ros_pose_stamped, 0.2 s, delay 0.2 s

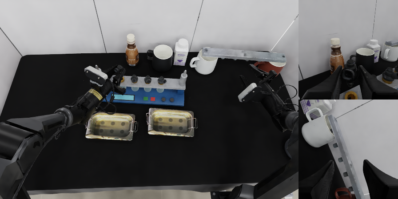R 438 -428 135, 97 24 -9, 18 -37 91, 51. L 474 58 144, 81 -58 -7, -58 -81 -1, 27. Camera -1 -10 755, 49 -5 -87, -7 -100 2
right_pose: {position: {x: 0.4385, y: -0.4280, z: 0.1354}, orientation: {x: 0.566, y: 0.475, z: 0.605, w: 0.296}}
right_gripper: {position: 0.0506}
left_pose: {position: {x: 0.4735, y: 0.0576, z: 0.1444}, orientation: {x: 0.693, y: -0.228, z: 0.652, w: 0.205}}
left_gripper: {position: 0.0266}

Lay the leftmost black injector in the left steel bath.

right_pose: {position: {x: 0.4127, y: -0.3750, z: 0.1508}, orientation: {x: 0.602, y: 0.427, z: 0.635, w: 0.227}}
right_gripper: {position: 0.0481}
left_pose: {position: {x: 0.4517, y: 0.0611, z: 0.1650}, orientation: {x: 0.733, y: -0.170, z: 0.615, w: 0.235}}
left_gripper: {position: 0.0000}
